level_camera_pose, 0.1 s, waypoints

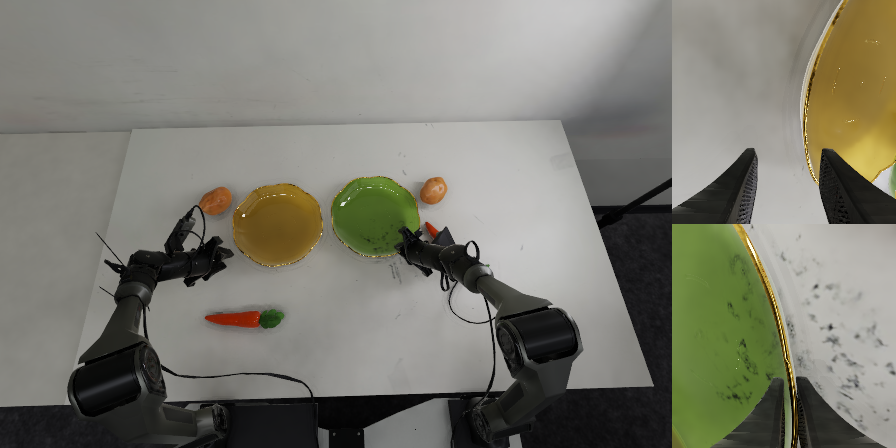R 177 913 333, -37 81 45, 51 58 -63, 6. L -278 860 284, 44 82 38, 59 -58 57, 33. Camera 941, 0 91 40, 100 0 0
R544728333463581545551558437006 L431715321544582538559442557033

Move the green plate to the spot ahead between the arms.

R544720334463581546551559437000 L431714323544581539560442555032
